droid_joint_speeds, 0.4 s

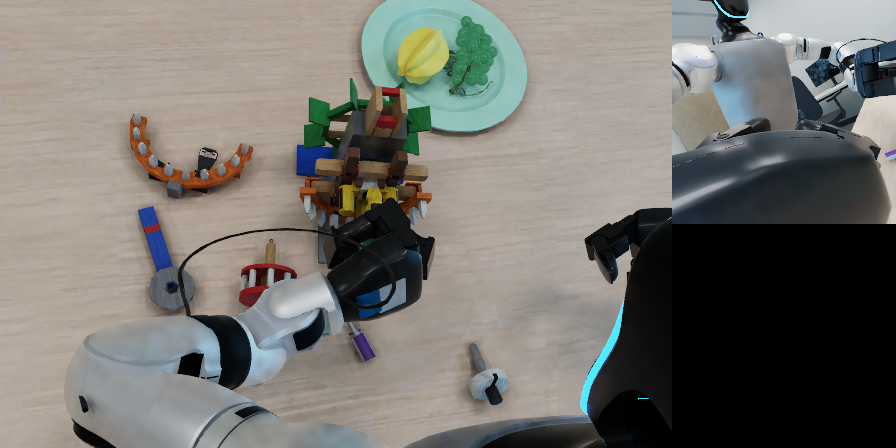R joints -41 -69 31 31 46 13 74, 198 -196 183, -54 79 30, 60 60 -53, 21, tips -33 71 132, -34 98 125, -59 42 53. L joints -54 50 -88 -2 105 44 22, 281 36 126, 85 -9 -51, -7 -100 5, 14, tips 24 73 117, 24 96 119, 54 44 49. Camera 6 210 728, 41 -20 -89, -6 -98 19

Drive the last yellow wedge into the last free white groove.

[0.00, 0.00, 0.00, 0.00, 0.00, 0.00, 0.00, 0.72, 0.000, 0.000, 0.000, 0.000, 0.000, 0.000, 0.000, 0.000, 0.000, 0.00, 0.00, 0.00, 0.01, 0.00, 0.01, 0.00, 1.00, 0.000, 0.000, 0.000, 0.000, 0.000, 0.000, 0.000, 0.000, 0.000]
